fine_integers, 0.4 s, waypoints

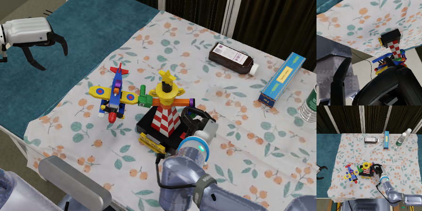R 432 -48 148, 57 80 18, 72 -38 -58, 0, tips -35 83 124, -35 109 130, -33 84 80, -50 84 71, -68 90 65. L 361 325 167, -12 -74 -66, 89 -37 26, 62, tips 47 50 130, 50 130 139, 39 83 79, 54 84 68, 70 91 59. Camera 9 -247 822, 48 32 -82, 55 -83 0
43250,-4754,14815,-14932,-2410,-12758,0,-3505,8326,12380,-3477,10882,13034,-3316,8384,7952,-4974,8420,7125,-6766,8967,6452,36134,32469,16658,20658,12048,-6911,6183,4666,4977,13050,5013,13013,13864,3917,8309,7948,5392,8449,6843,6990,9131,5895

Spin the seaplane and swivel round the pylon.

44214,-4193,14566,-13854,-7211,-13594,0,-3508,8310,12387,-3472,10857,13020,-3315,8384,7951,-4979,8419,7135,-6765,8967,6451,36140,32473,16660,20639,12045,-6914,6950,4667,5055,13051,5017,12935,13852,3928,8307,7963,5394,8449,6845,6991,9131,5896
